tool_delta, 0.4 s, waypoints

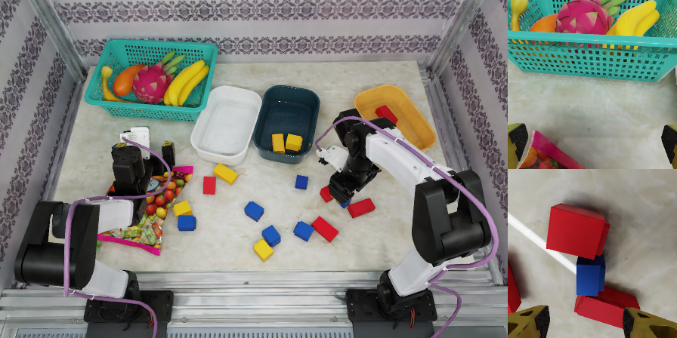R 227 876 435, 1 100 -1, 73 0 68, 48. L -289 845 553, -5 37 93, 100 4 4, 93. Camera 953, -1 87 49, 100 1 0

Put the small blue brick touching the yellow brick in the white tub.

R498499502501501503501 L500500500500500500500
